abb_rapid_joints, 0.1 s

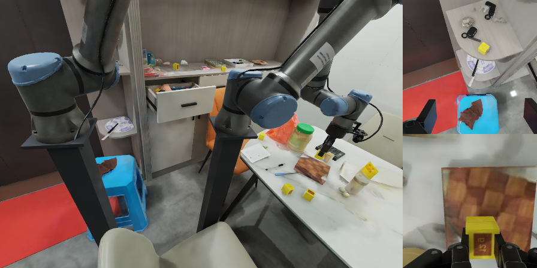R joints -172 -127 -125 -18 90 61, -65 -796 113, 0 0 -100, -59 81 0, 25. L joints -45 -54 -110 -84 69 39, 378 368 672, 50 0 -86, 2 -100 1, 87. Camera -565 -3 620, 79 -24 -57, -22 -97 11
T_ROB_R: MoveAbsJ [-172.1,-126.6,-125.0,-18.0,89.8,60.9], vmax, fine, tool0;
T_ROB_R: g_MoveTo 25.5;
T_ROB_L: MoveAbsJ [-44.6,-53.7,-109.8,-84.1,69.4,39.4], vmax, fine, tool0;
T_ROB_L: g_MoveTo 87.4;

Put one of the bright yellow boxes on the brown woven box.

T_ROB_R: MoveAbsJ [-173.9,-131.5,-122.0,-16.1,89.8,59.1], vmax, fine, tool0;
T_ROB_R: g_MoveTo 0.0;
